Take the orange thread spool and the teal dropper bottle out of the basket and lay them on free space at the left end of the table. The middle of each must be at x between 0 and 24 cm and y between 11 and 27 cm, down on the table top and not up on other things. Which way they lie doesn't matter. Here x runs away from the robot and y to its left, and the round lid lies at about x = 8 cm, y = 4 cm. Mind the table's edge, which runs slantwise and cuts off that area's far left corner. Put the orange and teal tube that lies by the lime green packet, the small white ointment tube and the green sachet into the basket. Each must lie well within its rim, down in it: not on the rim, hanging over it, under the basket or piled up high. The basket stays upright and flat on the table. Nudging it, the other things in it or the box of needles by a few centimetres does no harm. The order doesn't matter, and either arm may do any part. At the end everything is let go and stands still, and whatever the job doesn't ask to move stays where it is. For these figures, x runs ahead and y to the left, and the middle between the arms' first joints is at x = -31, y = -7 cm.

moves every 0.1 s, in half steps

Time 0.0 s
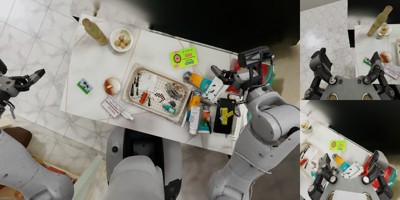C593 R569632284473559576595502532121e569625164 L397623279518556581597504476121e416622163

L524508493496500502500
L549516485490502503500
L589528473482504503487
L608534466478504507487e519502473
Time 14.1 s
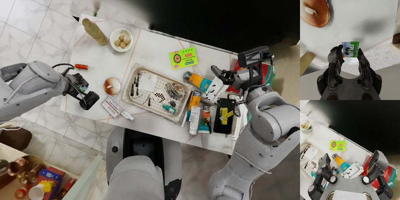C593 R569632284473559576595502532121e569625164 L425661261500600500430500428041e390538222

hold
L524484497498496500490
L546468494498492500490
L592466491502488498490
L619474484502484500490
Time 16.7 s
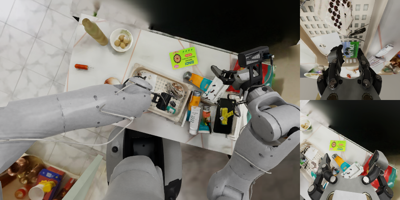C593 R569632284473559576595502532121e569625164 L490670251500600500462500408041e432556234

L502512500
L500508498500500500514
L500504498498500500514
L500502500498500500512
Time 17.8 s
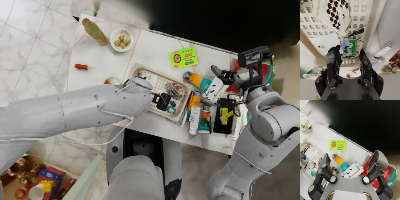C593 R569632284473559576595502532121e569625164 L490669250500600498462499408053e433555234

L528436493502502500492
L553434479502506500492
L584460459502512498481
L598486455502512500485e558530493
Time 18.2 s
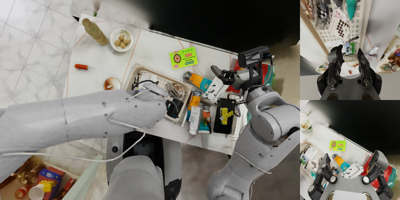C593 R569632284473559576595502532121e569625164 L500659246500600500458500409041e437550234

L586510455500510500486e553550489
L572524460498508498493
L543524478500506500500
L527522487
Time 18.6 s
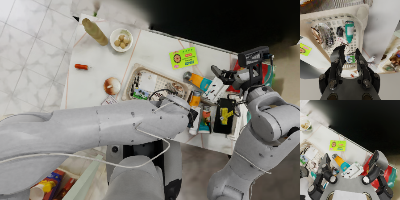C593 R569632284473559576595502532121e569625164 L515662238500600499453499412028e448558231

L510514497e502526496
L502504498e492520500
hold
hold
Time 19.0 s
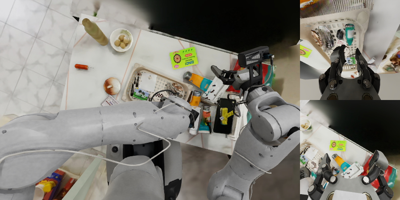C593 R569632284473559576595502532121e569625164 L516664238500600500453500412028e448561231

hold
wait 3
L500506502
L502512502
L502512502
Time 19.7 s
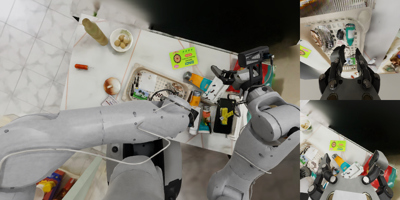C593 R569632284473559576595502532121e569625164 L516665238500600500453500412028e448562231

L502512500e494526496
L500514500e492530496
L502514496
L500512500
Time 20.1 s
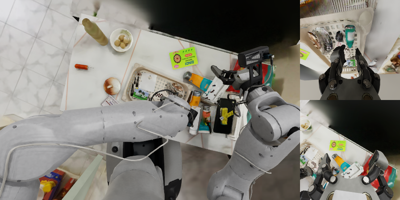C593 R569632284473559576595502532121e569625164 L516668238500600500453500412028e447567230

L500512502
L500512500
L502512496e494526494
L502514494e492532494
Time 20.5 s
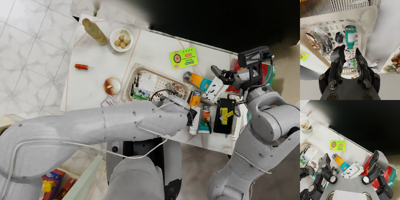C593 R569632284473559576595502532121e569625164 L516670238500600500452500412028e447569229

L504512492
L506506494
L508504492
L510502491
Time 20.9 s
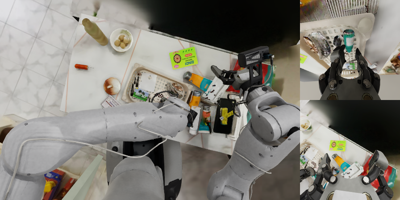C593 R569632284473559576595502532121e569625164 L517671236500600500453500412028e447572228

L510502493e500520494
L512502493e500522492
L513502489
L512500495
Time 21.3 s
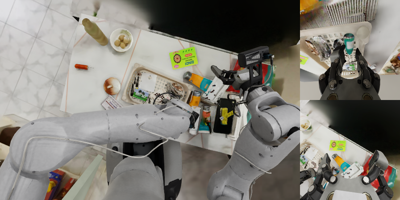C593 R569632284473559576595502532121e569625164 L519672235500600500453500412028e448575227

L514498495
L512500495
L510500495e500518494
L506500498e496520494
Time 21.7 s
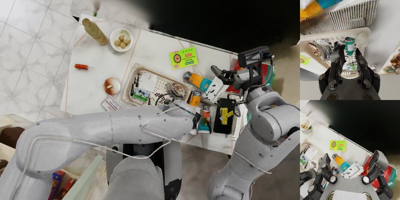C593 R569632284473559576595502532121e569625164 L521671234500600500452500412028e449577226

L504500498498500498473
L500500502500500500473
L500502500500500500481
L500502500500500500482
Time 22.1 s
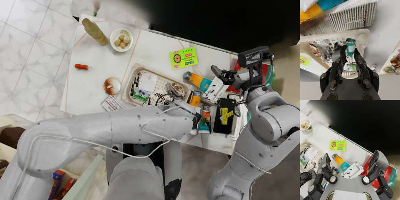C593 R569632284473559576595502532121e569625164 L521671234500600500452500412020e449577226

L500500500500500500482
hold
L500474500
L500448500
L504444504
L502454506
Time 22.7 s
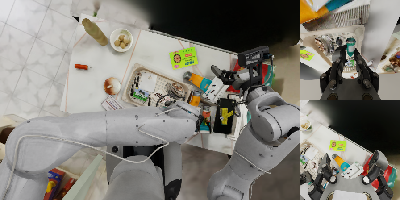C593 R569632284473559576595502532121e569625164 L521663234500600499452499412019e447574228

L500476504
L500492504
hold
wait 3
L480482505
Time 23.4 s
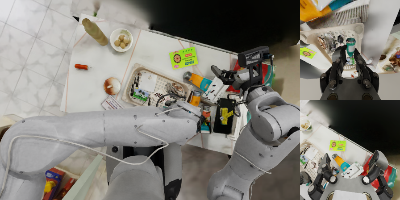C593 R569632284473559576595502532121e569625164 L520660234500600499452499412019e445572229

L462466510
L427462524500496500490
L399466529
L380480536e387460514
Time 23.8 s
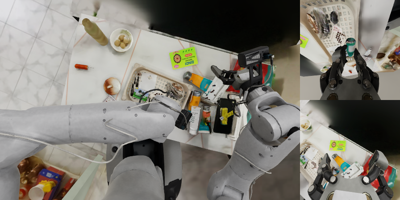C593 R569632284473559576595502532121e569625164 L504654239500600499454499411019e429567232

L376492535500496500490e388464502
L370500537
L372500535502496500490
L374500533
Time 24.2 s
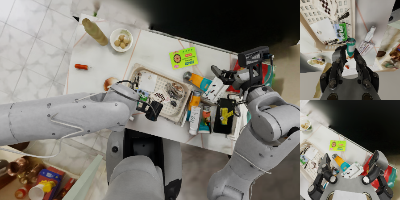C593 R569632284473559576595502532121e569625164 L478653246500600500455500410019e406561229

L372500533500496500490
L372500535
L372500535500496500490e411498447
L372500533500494500490e419500444
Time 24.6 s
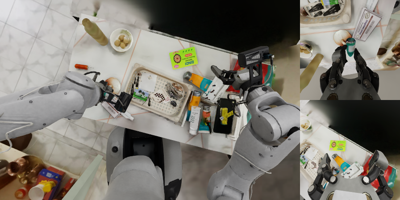C593 R569632284473559576595502532121e569625164 L451653253500600500457500410019e387559220

L375502531500494500490
L378512533500494500490
L382520532500494500490
L425548518498494502490
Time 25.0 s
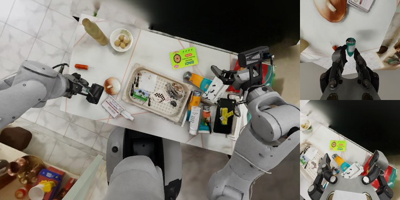C593 R569632284473559576595502532121e569625164 L429655259501600500459500409019e376559211

L470572506
L498564494e519510517
L500544494e517494519
L496518502
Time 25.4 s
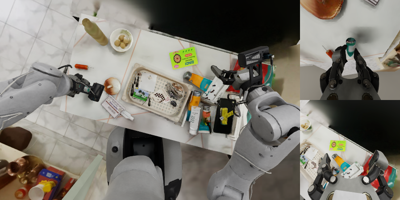C593 R569632284473559576595502532121e569625164 L426667260500600499461499408019e378562212

L496506502
hold
hold
L500506500
L500510500
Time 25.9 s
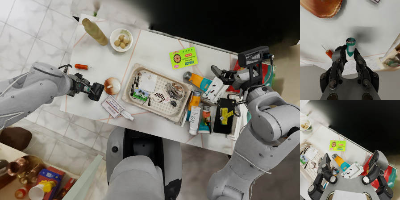C593 R569632284473559576595502532121e569625164 L425668260500600500461500408019e379562213

L502512498
L502514498e511486513
L500514498e513480517
L496508502
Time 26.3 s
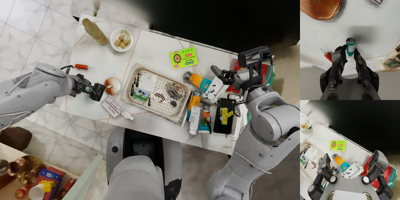C593 R569632284473559576595502532121e569625164 L426670260500600499461499408019e381560215

L498508502
L500510500
L500508498500500500526e511486511
L500506498500500500526e511480513
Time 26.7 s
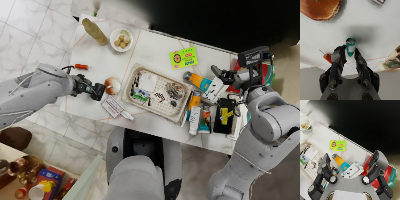C593 R569632284473559576595502532121e569625164 L426672260501600499461500408031e382559216

L498500502500500502521
L500500500500500500505
hold
hold
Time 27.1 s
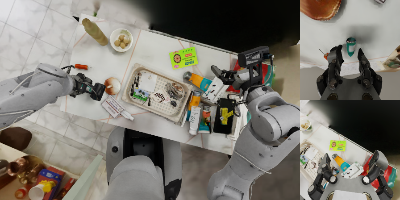C593 R569632284473559576595502532121e569625164 L426672260500600500461500408044e382557217

L498472500
L498444500
L525420487
L552408469502504500500
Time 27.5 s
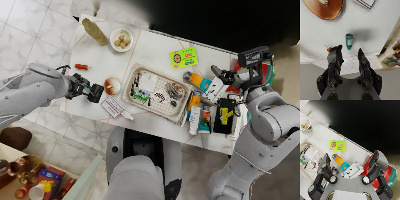C593 R569632284473559576595502532121e569625164 L427662259500600499462499408044e380553215

L587444447500510498500e517460513
L607482434502512498500e538484532
L612502416498514500505
L614504416498514500505
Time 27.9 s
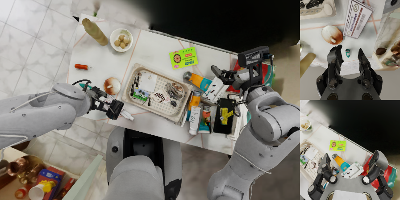C593 R569632284473559576595502532121e569625164 L449655244500600500455500411046e388549221

L614510420498514500505
L612516418498514500500
L591534433498512500500e566560529
L571548446498510500500e555570519
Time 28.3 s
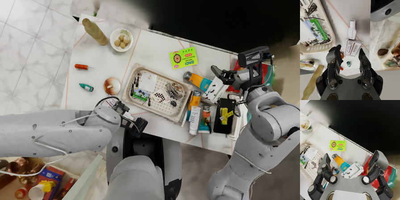C593 R569632284473559576595502532121e569625164 L469660231500600500448500414050e401556228

L544546466
L529534476498504498500
L512518491
L504508494
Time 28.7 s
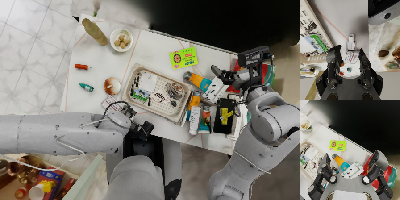C593 R569632284473559576595502532121e569625164 L474666227501600500447500415050e406562230

hold
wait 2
L500506498
L500512498
L500512498
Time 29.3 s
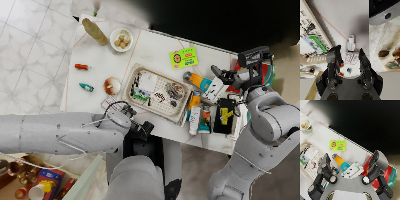C593 R569632284473559576595502532121e569625164 L474667227501600500446500416050e407563230

L500512498
L498514500500498500500
L498512500
L500512498
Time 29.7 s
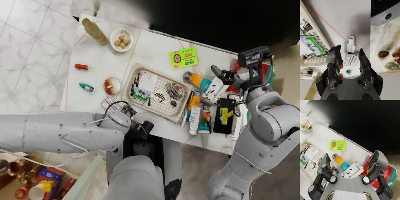C593 R569632284473559576595502532121e569625164 L474669227501600500447500415050e407565229

L502514498
L500514498
L500512500
L500512500
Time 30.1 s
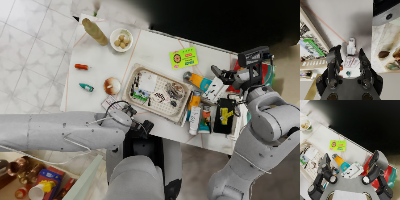C593 R569632284473559576595502532121e569625164 L474672227501600500447500415050e408566229

L500512498
L500508498
L500506498
L500504500500500500460
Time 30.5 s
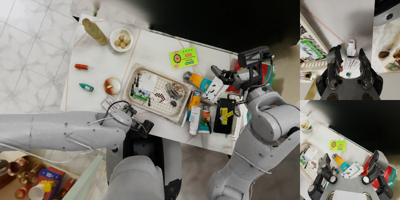C593 R569632284473559576595502532121e569625164 L474673227501600500447500415043e408567229

L500502498500500500460
L500500500500500500464
L500500498500500500478
L500500498500500500478
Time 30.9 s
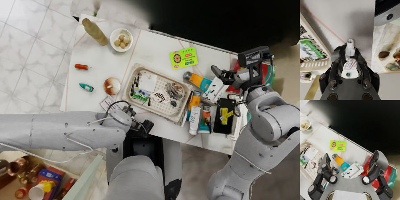C593 R569632284473559576595502532121e569625164 L474674227501600500447500415024e408567229

L500500498498500500478
L514494491
L527486483
L527466485
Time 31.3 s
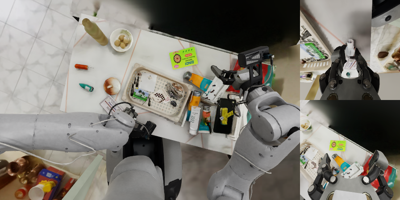C593 R569632284473559576595502532121e569625164 L477672225500600499448499415024e410567230

L519450487
L512454497
L508466502
L502482502
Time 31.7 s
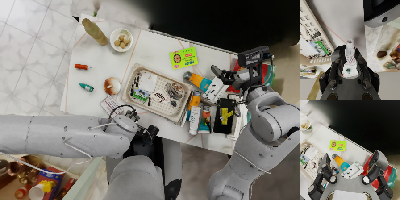C593 R569632284473559576595502532121e569625164 L479664223500600499447499415024e410563231

L502492502
hold
hold
L521478511502498500490
L541460518502494500490
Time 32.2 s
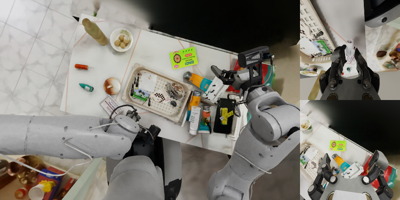C593 R569632284473559576595502532121e569625164 L482661224500600499449499414024e413563231

L586460535502492500490
L615468546500490500490
L633482551502488498490
L633496551502488498490
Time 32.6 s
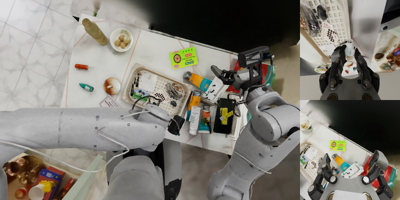C593 R569632284473559576595502532121e569625164 L504656234500600500456500410024e430563233

L596528533500490500490
L561554521500490500490
L524556507498494500490e531548482
L506546500e511540487
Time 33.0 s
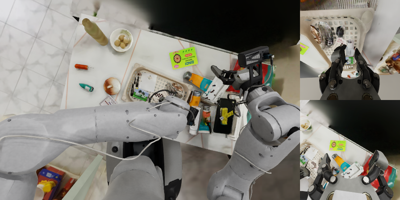C593 R569632284473559576595502532121e569625164 L515664238500600500460500408024e443570230

L500524496
L500508496
hold
hold
L502506498
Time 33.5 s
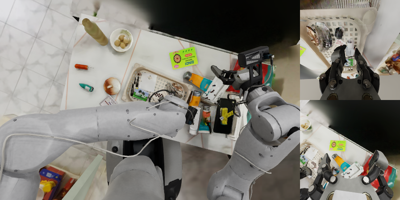C593 R569632284473559576595502532121e569625164 L515667238501600499461500408024e443572229

L502512498
L500512498
L498512500
L500514500
